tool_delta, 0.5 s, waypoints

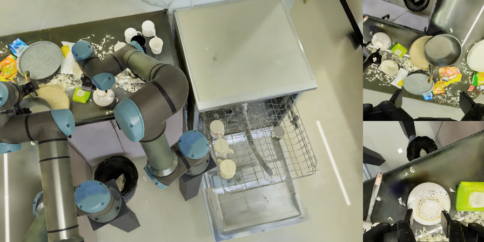R -362 1392 702, 0 100 0, -98 0 21, 45. L -552 1061 512, -22 88 43, -89 0 -46, 88. Camera 1489, 0 93 36, 100 0 0

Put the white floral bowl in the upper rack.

R497507508500500512499
